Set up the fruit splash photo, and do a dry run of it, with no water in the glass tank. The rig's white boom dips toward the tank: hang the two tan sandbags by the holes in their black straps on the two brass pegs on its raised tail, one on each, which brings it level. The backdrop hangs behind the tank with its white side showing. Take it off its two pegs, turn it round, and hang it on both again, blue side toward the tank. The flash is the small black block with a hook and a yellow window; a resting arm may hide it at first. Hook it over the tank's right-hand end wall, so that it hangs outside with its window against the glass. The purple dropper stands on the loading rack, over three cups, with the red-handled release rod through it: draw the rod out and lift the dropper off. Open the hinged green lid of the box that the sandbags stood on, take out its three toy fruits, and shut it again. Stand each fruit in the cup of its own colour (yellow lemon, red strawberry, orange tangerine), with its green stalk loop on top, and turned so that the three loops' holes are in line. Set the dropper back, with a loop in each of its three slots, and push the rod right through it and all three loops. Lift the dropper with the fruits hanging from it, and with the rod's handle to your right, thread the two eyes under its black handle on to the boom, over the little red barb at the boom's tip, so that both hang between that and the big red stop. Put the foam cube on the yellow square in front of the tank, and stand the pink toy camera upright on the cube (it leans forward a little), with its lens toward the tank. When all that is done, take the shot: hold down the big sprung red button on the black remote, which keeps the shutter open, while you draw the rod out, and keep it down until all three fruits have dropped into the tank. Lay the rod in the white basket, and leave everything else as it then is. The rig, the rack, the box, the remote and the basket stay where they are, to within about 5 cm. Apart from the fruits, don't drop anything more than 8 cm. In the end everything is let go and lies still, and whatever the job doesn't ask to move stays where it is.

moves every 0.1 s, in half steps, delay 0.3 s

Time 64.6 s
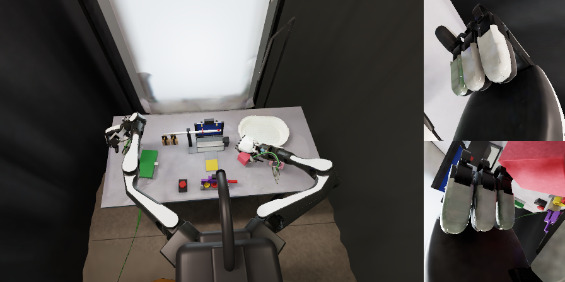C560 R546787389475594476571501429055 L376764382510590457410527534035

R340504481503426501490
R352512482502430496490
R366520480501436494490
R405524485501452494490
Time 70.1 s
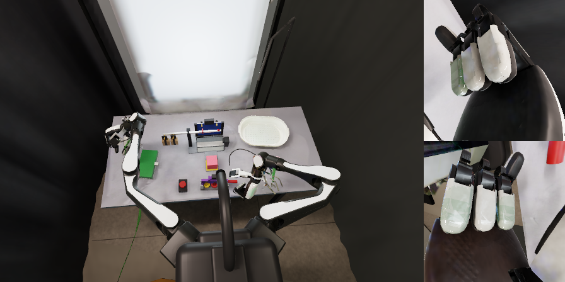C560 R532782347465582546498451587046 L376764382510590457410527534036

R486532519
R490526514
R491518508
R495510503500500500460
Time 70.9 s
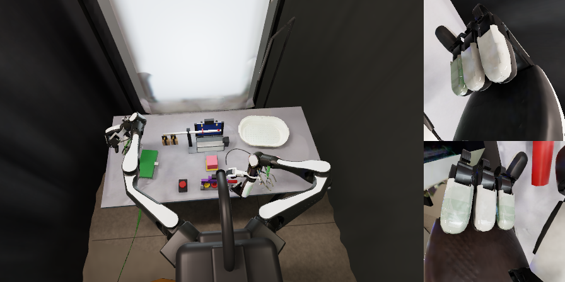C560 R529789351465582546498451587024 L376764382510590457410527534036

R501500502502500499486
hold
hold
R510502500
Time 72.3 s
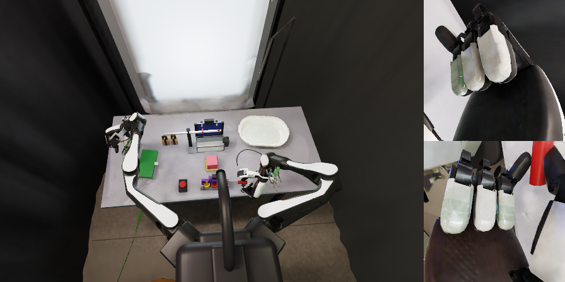C560 R544789350462581545497450587015 L376764382510590457410527534036

R569500509501506494490
R555500506501504497490
R532500505
R528502505
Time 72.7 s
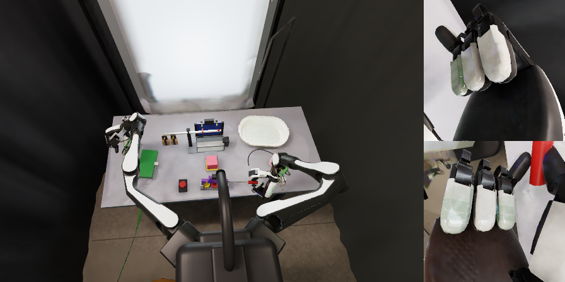C560 R558789351463581545497451587014 L376764382510590457410527534036

R525500505
R528500505
R524500503
R519500504
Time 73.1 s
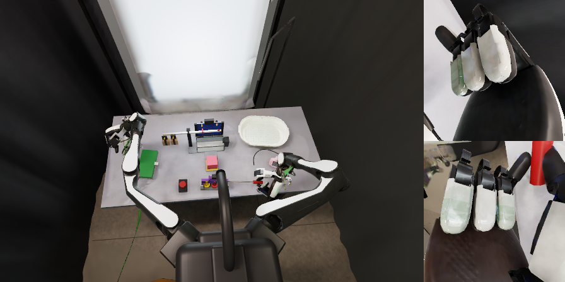C560 R564789351463581545498451587014 L376764382510590457410527534036

R514500503
R514498503
R516498502
R514500503
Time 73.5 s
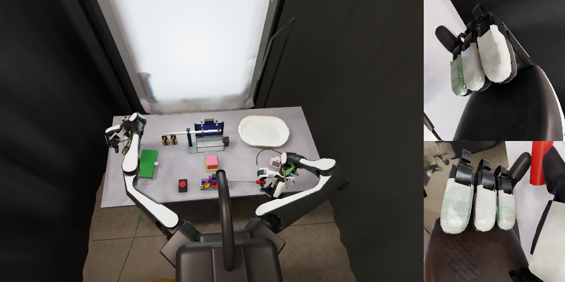C560 R568790351464582545498451587014 L376764382510590457410527534036

R509500503
R504500502
hold
hold
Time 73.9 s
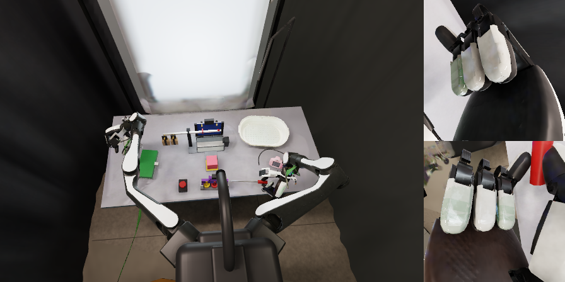C560 R570789351464582545498451587014 L376764382510590457410527534036

hold
hold
R497492502497510502490
R495486503493516504490
R478486507487534509490
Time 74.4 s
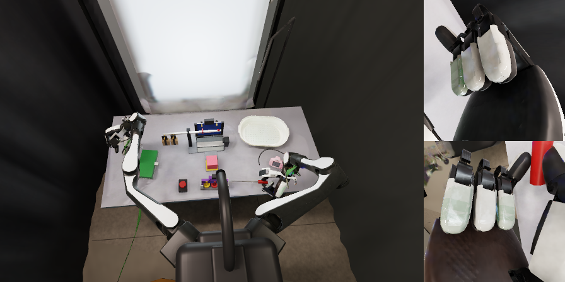C560 R571790351464582546498451587014 L376764382510590457410527534036

R465490512479548512490
R438502516471560517490
R420516518465564519490
R408528517459564521490
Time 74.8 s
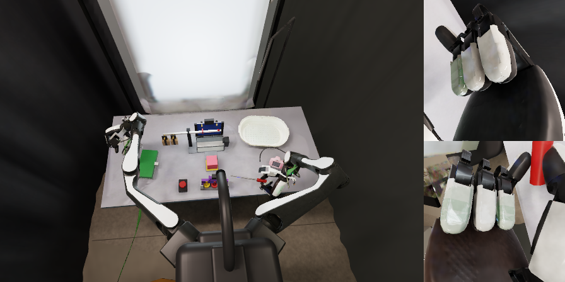C560 R568787353469583546515456589014 L376764382510590457410527534036

R405532516457564519490
R420548513462556516490
R436562509466546514490
R465558502478526507490
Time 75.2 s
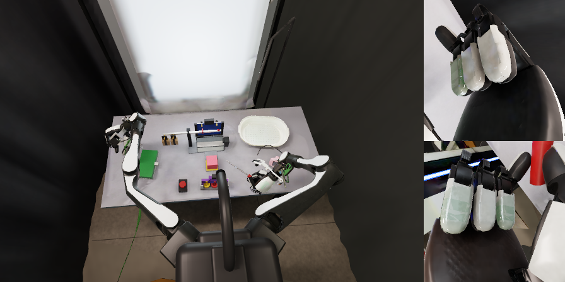C560 R554790357480591536559482578014 L376764382510590457410527534036

R485546496492506503490
R494526495
R498516497
R497508499498500501527
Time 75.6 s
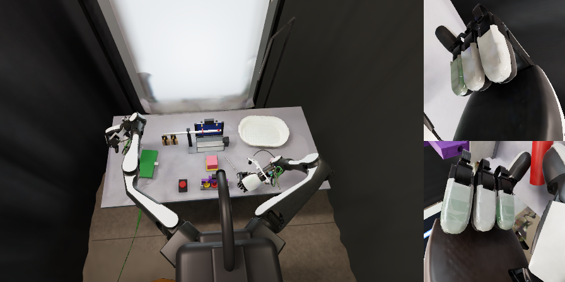C560 R544799360481595525579500561014 L376764382510590457410527534036

R499504498498500501527
R499500498500500500521
R499500498500500500513
R499500498500500500508
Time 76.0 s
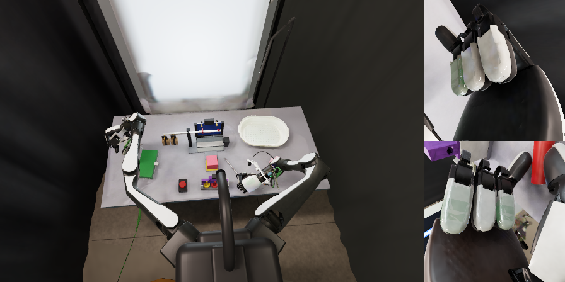C560 R544802360481595524579500561019 L376764382510590457410527534036

R498500497500500500506
R498500497498500501505
R498500497498500501505
R498500497500500500505
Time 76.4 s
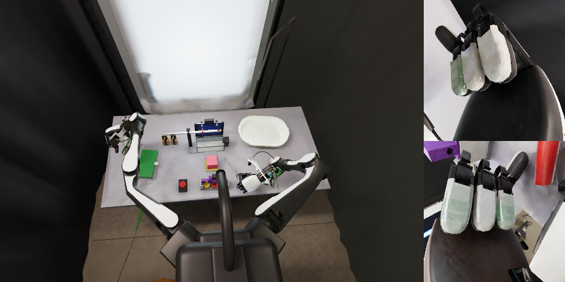C560 R544802360481595525579500561030 L376764382510590457410527534036

R503482493499500498505
R507462488
R508448487
R508446487
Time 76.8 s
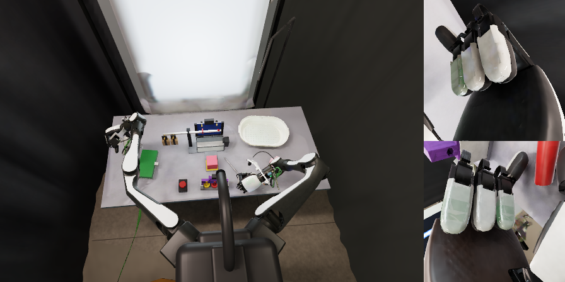C560 R544802360481595525579500561031 L376764382510590457410527534036

R506466491
R504484495
R500496500
hold
